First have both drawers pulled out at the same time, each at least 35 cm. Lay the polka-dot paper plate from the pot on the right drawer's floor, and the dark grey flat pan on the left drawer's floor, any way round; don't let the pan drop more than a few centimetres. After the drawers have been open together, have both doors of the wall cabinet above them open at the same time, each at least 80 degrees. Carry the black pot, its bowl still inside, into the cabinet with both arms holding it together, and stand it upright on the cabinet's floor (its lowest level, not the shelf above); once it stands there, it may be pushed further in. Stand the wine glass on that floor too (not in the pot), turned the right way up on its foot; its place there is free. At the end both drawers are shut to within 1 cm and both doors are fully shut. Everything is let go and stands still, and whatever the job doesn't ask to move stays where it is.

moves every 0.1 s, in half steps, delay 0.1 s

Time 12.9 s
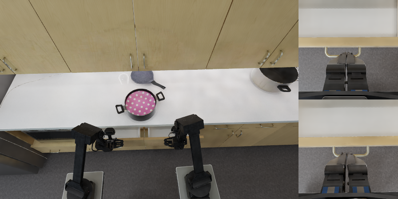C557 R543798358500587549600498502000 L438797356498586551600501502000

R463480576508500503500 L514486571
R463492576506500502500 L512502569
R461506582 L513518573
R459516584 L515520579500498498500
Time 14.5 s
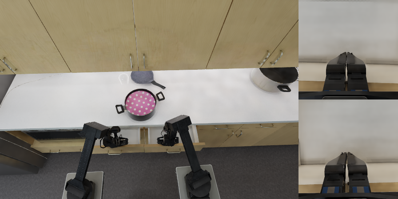C557 R532815354500592539600499502000 L444814352498592540600501505000

R473496416490498501500 L524496413488504499500
R473494418490496501500 L523492417490504499500
R473494416490496501500 L523492417490504499500
R473494418490496501500 L523492419490504497500
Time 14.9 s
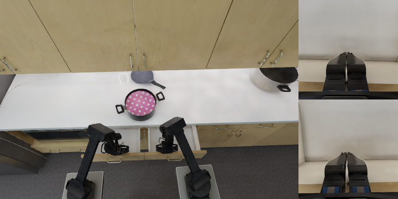C557 R530815342500594534600499501000 L446815339497594534600501504000

R473494416490496501500 L523492417488504497500
R476496412488496499500 L521492417488504499500
R477496414488494499500 L521492417490504499500
R481498419490494499500 L519492421490504499500
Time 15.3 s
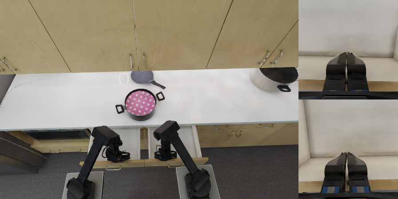C557 R526815328500596528600500501000 L448814326498596528600501505000

R483498427490496499500 L517494429490504499500
R486498435492496499500 L514494441492504499500
R489500445492496499500 L511494451494502500500
R493500453492496499500 L509496456494504500500
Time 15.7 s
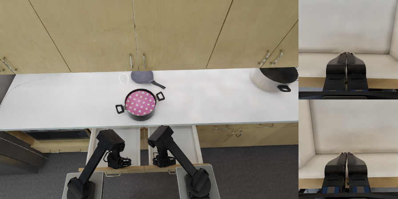C557 R523814317499597524600500501000 L451814315499597524600500504000

R498500468494496500500 L506496470
R500500472 L502498474
R500500472 L500498476
R502502470 L500498472
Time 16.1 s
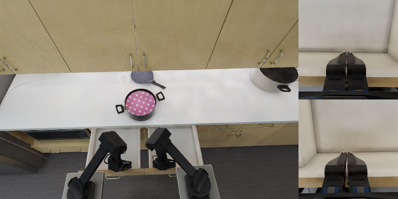C557 R523814314499597523600501501000 L452813312500597524600499504000

R500502470496496498500 L500498470496502502500
R502502470494496498500 L498500468494502504500
R502500472494496498500 L496502470494504504500
R502500476 L498502476
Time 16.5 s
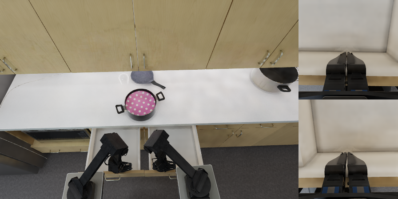C557 R523815311499598521600501502000 L452813310500597523600500504000

R501500482 L497500480
R503500486 L495500484
R503500488 L495500486
R503500488 L495500488
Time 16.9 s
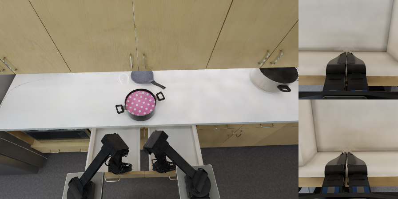C557 R523814310499598521600501502000 L452813309500598522600500503000

R503500488 L495500488
R503500490 L497500490
R502500494 L497500492
L496500496
L496500498
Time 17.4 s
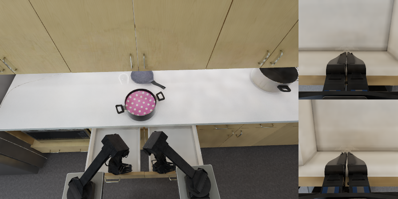C557 R523814309499598520600500503000 L452813308499598521600500502000

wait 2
R501458516500500500540 L499456516
R500414532500502500540 L498414532
R492394556504506504531 L505396552502494496500
R488396569505512508511 L506402563505488492500
